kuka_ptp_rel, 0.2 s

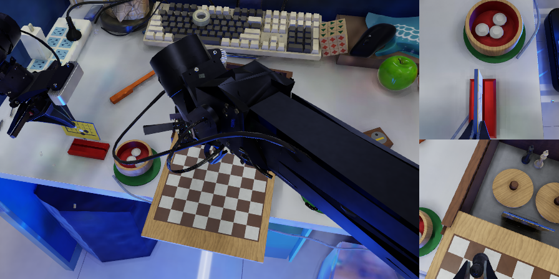R joints 45 117 106 -43 17 22, 416 31 159, 57 17 -80, 29 -96 0, 10. L joints 8 133 120 -83 33 105, 440 282 93, -3 -57 -82, -100 5 0, 3. Camera 75 -28 605, 57 8 -82, 13 -99 0

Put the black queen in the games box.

R: PTP_REL {A1 -2.90, A2 2.83, A3 2.85, A4 0.14, A5 -0.38, A6 -0.45}
R: GRIP(0.0)
L: GRIP(0.0)
